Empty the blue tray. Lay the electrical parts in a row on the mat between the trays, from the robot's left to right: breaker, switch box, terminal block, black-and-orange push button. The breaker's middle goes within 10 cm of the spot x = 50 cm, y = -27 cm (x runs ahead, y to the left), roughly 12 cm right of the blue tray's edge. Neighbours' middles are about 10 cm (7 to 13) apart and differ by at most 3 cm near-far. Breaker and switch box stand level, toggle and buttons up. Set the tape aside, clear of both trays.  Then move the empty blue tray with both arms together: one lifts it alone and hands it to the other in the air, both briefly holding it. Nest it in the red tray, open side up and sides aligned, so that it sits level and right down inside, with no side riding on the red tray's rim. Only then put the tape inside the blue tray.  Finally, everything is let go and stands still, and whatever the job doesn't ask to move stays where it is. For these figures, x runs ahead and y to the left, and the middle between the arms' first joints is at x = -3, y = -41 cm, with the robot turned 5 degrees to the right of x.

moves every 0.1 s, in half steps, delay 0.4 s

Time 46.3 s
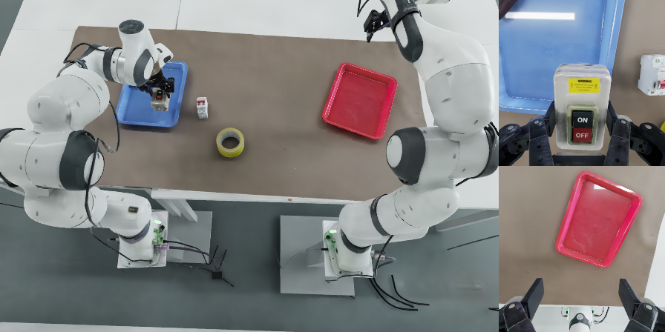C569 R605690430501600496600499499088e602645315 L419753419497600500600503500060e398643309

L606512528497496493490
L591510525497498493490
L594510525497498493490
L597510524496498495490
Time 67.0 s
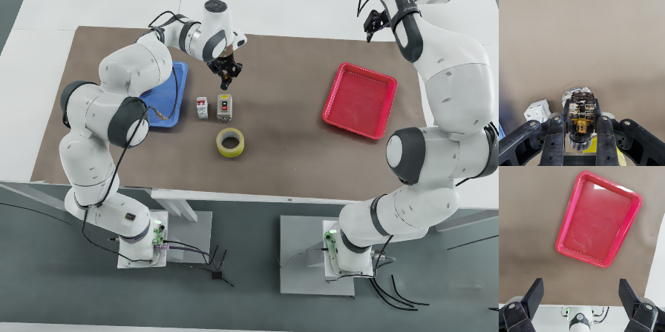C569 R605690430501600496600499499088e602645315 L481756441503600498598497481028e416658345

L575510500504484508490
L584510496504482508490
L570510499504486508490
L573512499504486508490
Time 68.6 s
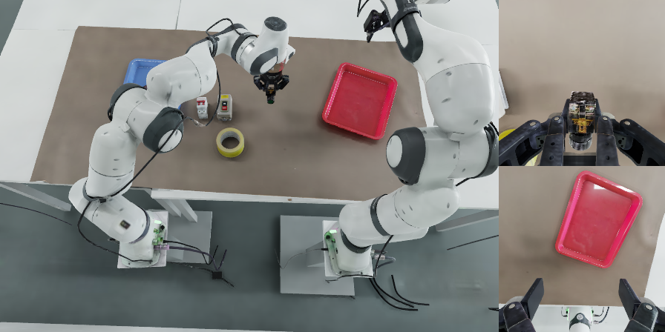C569 R605690430501600496600499499088e602645315 L525763428502600496600498503028e435673351

L509552518509496504490
L506544516511496505490
L504540515511496505490
L503534514511496505490
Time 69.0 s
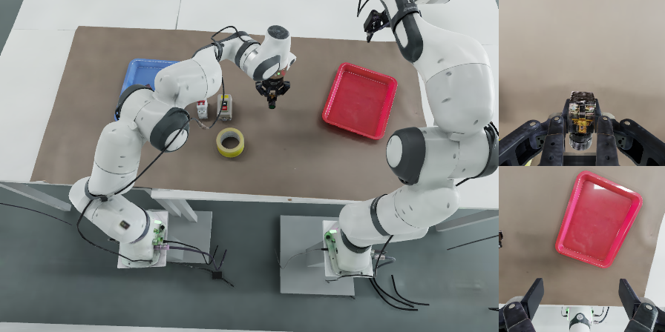C569 R605690430501600496600499499088e602645315 L525773429501600495600499503028e437677353

L503532514511496505490
L502532511509496504490
L502532511509496504490
L501534510509496504490
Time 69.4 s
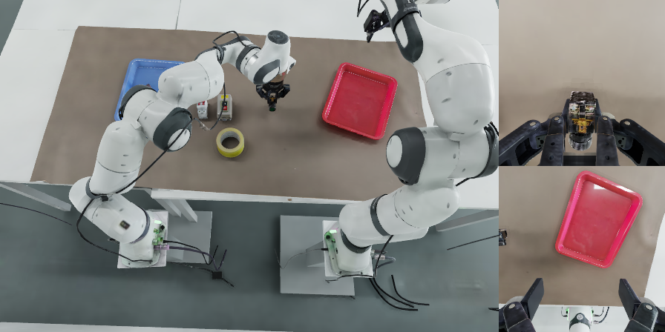C569 R605690430501600496600499499088e602645315 L526777429502600495600499503028e438679354

L501528510509496504490
L499522509510496507490
L499518509510496507490
L499514509511496505490
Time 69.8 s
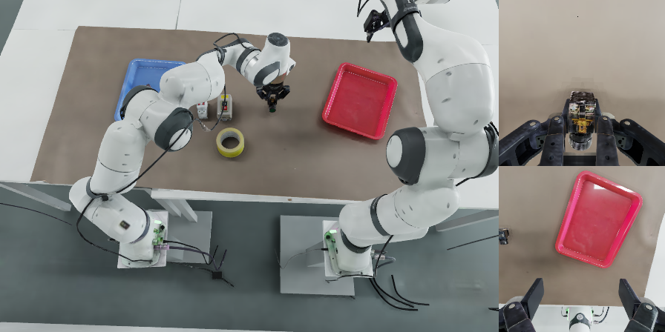C569 R605690430501600496600499499088e602645315 L526780430502600495600498503028e439680355

L499514509509496504525
L499514509509496504525
L498512506507496504525
L501508503505498503516
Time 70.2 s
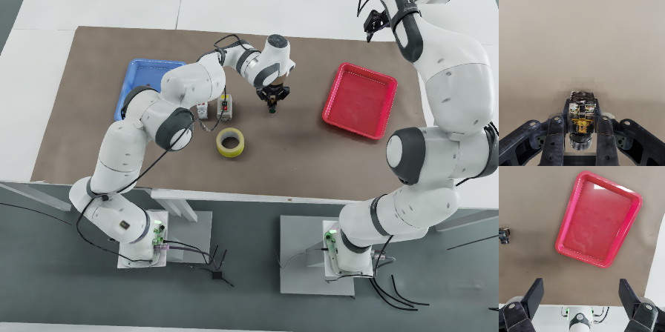C569 R605690430501600496600499499088e602645315 L526781429502600495600498503028e439680355

L501506503
L501504503
hold
hold
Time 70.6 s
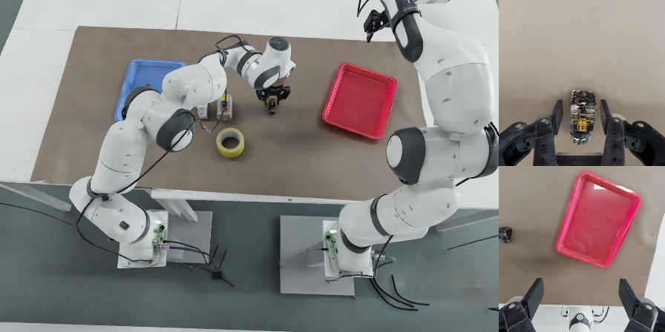C569 R605690430501600496600499499088e602645315 L526782430500600499600500505053e440681354

hold
hold
hold
hold
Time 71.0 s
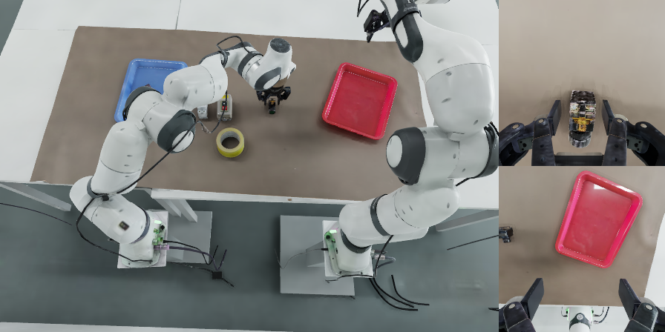C569 R605690430501600496600499499088e602645315 L526783431499600500600501505053e440681354

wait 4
L500476500
L500454500
L498412499
L493378496
L458366498497506501509
L425370500497514501509
L400410502494520501508
L386452498494522501500
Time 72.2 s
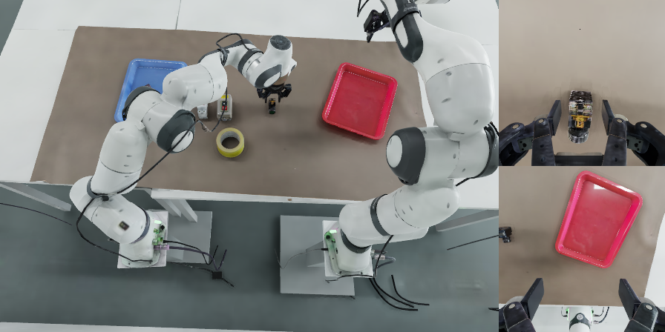C569 R605690430501600496600499499088e602645315 L527773432500600501600500505054e438678353

L384482490493524500500
L415498479493518500500
L422498476494518498500
L422494479495520497500
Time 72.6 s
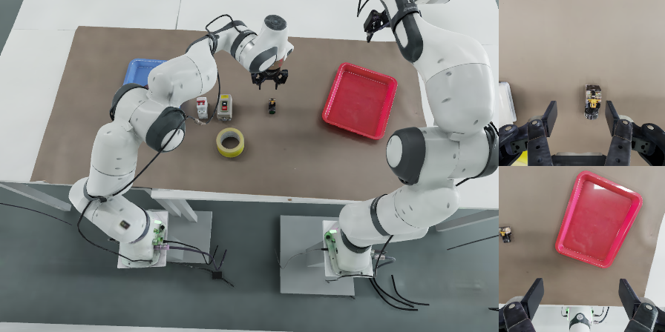C569 R605690430501600496600499499088e602645315 L514759437499600503600501498062e432671351

L413492483495522497500
L427490483494518494500
L422488484494518494500
L419488484496520495500
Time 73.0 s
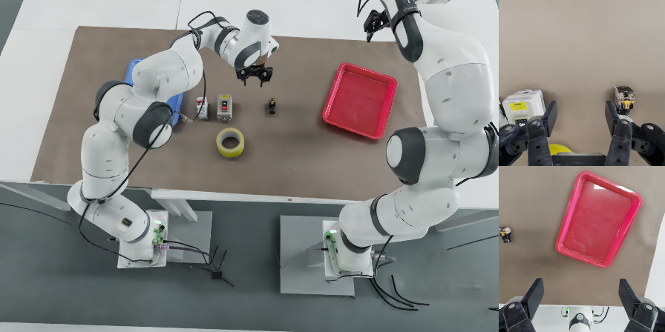C569 R605690430501600496600499499088e602645315 L503760439497600502600503491062e427666349

L411490486496520495500
L429490484496516495500
L425488483496516495500
L421488485496518495500
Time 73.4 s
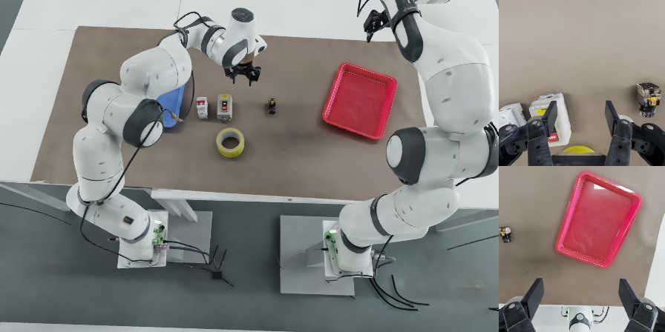C569 R605690430501600496600499499088e602645315 L490760441498600501598503481062e421662347

L412490487496522495500
L430490486496518495500
L427490487498516496500
L424490488498518496500
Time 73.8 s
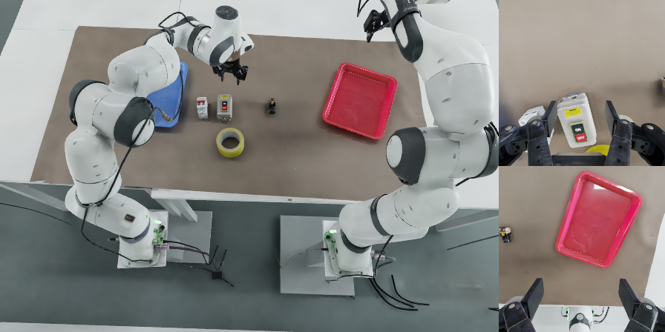C569 R605690430501600496600499499088e602645315 L480760442498600501597503475062e417659346

L413490490499520494500
L428490488499516494500
L423490489499516494500
L421488488498518496500
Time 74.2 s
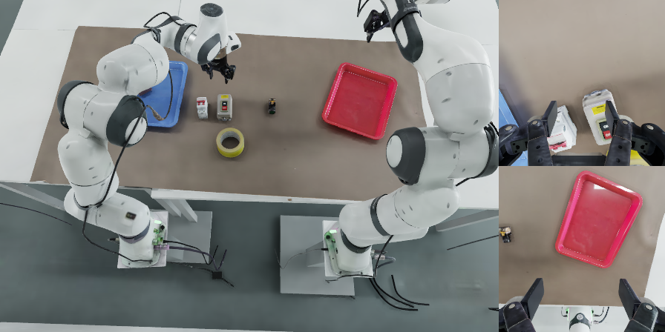C569 R605690430501600496600499499088e602645315 L467760444497600501594503466062e412657344

L413490490496520495500
L433490489497516493500
L429490491499516494500
L426490491499518494500
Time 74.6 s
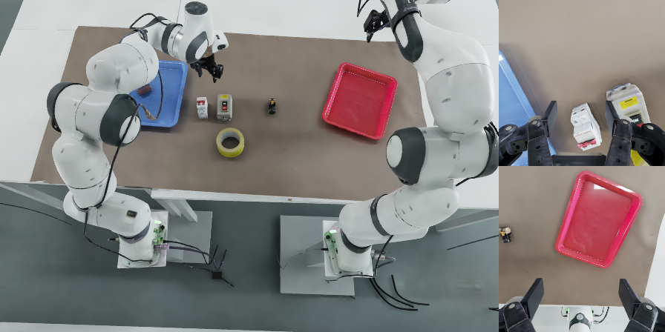C569 R605690430501600496600499499088e602645315 L456760446497600501591503459062e409655343

L416490492499520494500
L433490489499516494500
L429488491499516494500
L426488491499518494500
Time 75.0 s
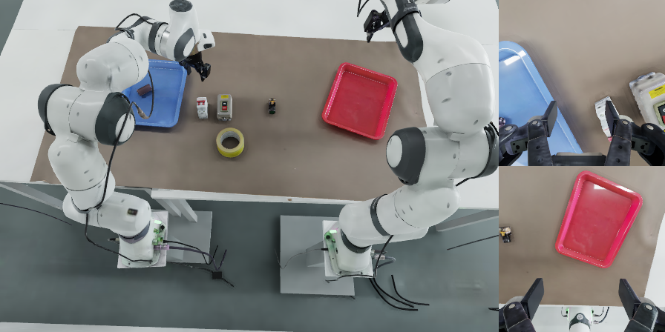C569 R605690430501600496600499499088e602645315 L445760448497600500588503452062e406654342

L418490493499520494500
L436490491499516494500
L433490491500516493500
L432490493500518493500
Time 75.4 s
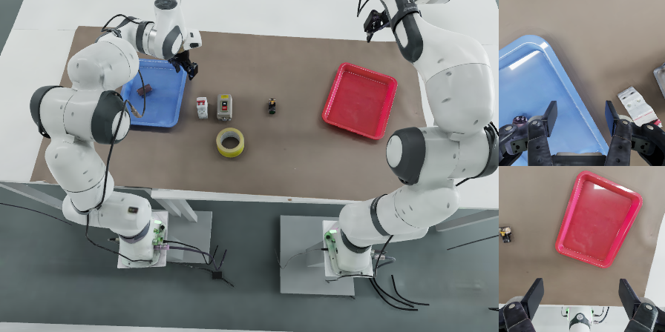C569 R605690430501600496600499499088e602645315 L433760450497600500584503445062e403653341

L421490495500520493500
L436490491499516494500
L434490494499516494500
L431490495500518493500
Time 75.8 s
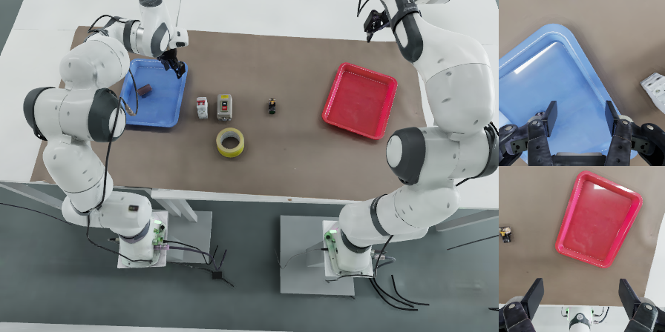C569 R605690430501600496600499499088e602645315 L421760452497600500579502439062e400653341

L423490496500520493500
L440490496500516493500
L438490499500516493500
L436488503500518493500
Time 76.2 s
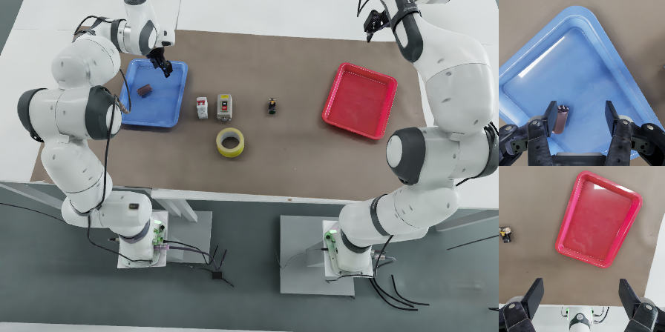C569 R605690430501600496600499499088e602645315 L409760453497600500574502432062e397653341

L425488508500520493500
L440490508500516493500
L447498508500514493500
L458508508499514494500
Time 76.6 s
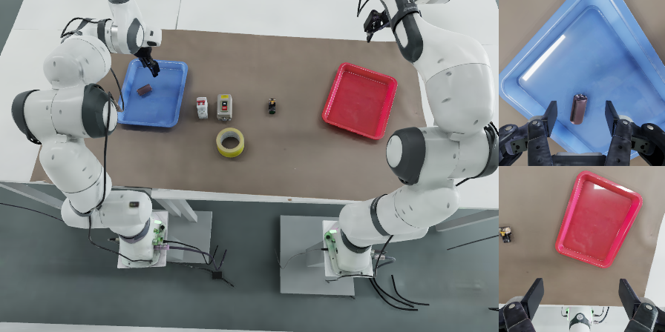C569 R605690430501600496600499499088e602645315 L397760454497600500568502427062e395653341

L463514512499514494500
L468516515499512494500
L473516515500510493500
L483518515500508493500
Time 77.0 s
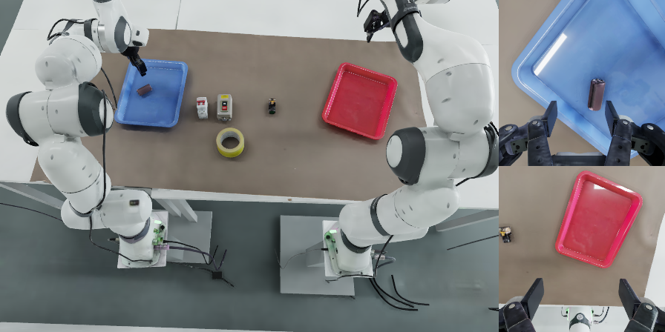C569 R605690430501600496600499499088e602645315 L386760454497600500562502422062e392653342

L492518512500506493500
L499518512502504494500
L503518509502504494500
L502518508502504494500
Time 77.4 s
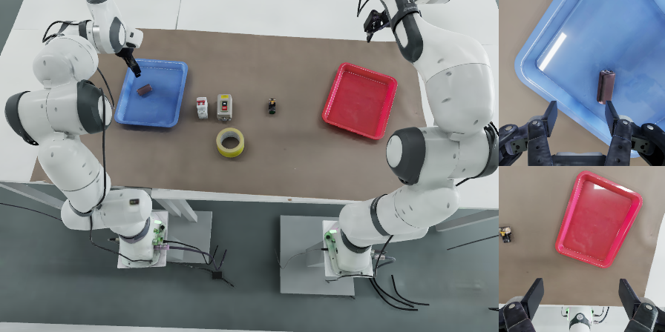C569 R605690430501600496600499499088e602645315 L381762455497600499559501420062e391654343

L501518506500502493500
L502512504500502493500
L502506504502502494500
L504502505502502494500
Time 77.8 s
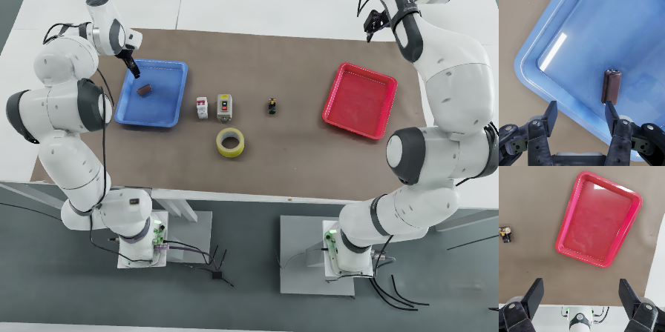C569 R605690430501600496600499499088e602645315 L380765456497600500559501419062e390655345

L503500502502502494500
L503500502502502494500
L503500502502502494500
hold
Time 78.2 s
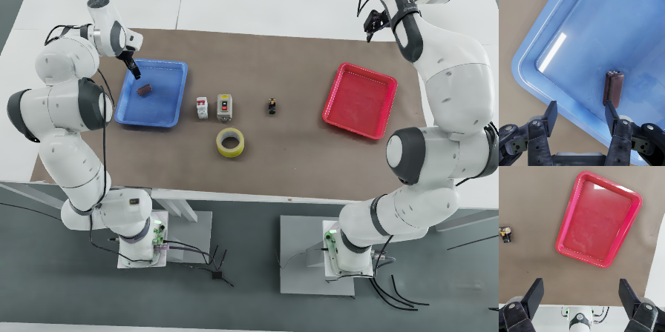C569 R605690430501600496600499499088e602645315 L380767456497600500559501419062e390656345

hold
hold
hold
hold
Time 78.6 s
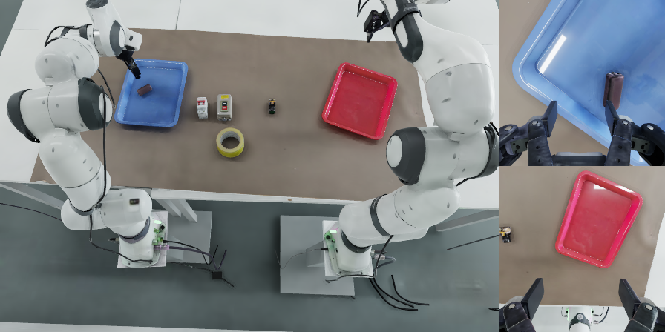C569 R605690430501600496600499499088e602645315 L380767456499600500558501419062e390656345

hold
L513502485500498500500
L523502470500494500500
L540504447500486500500
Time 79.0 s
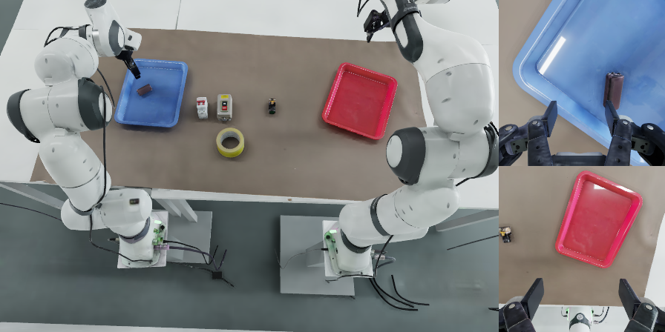C569 R605690430501600496600499499088e602645315 L380767456500600500558500419062e390655345

L555502426499480502500
L548494431499482502500
L538516444501488503500
L522540457502492501500
L510554471502492501500
L507556478499492502500
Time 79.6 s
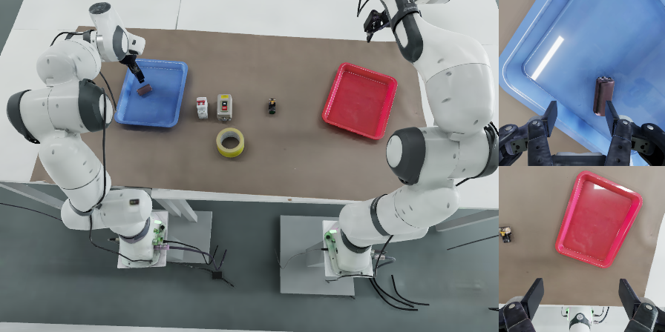C569 R605690430501600496600499499088e602645315 L387770450501600499562499422062e391654343

L506548487499494502500
L506544494499494502500
L506528499
L507516500
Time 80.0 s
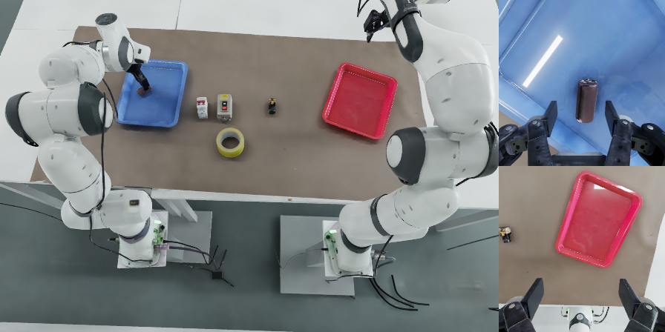C569 R605690430501600496600499499088e602645315 L388777446500600500563500423062e392654342

L507506500
L507500500
L506498499
L506498499
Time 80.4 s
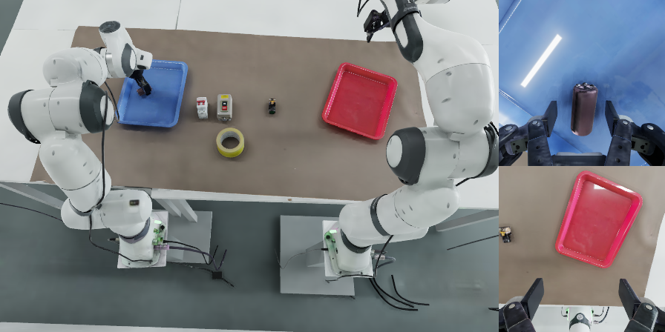C569 R605690430501600496600499499088e602645315 L388782446500600500564499423062e392655344

L506498499502496501460
L504498501502498501460
L501498498501500503460
L499498497499500502460
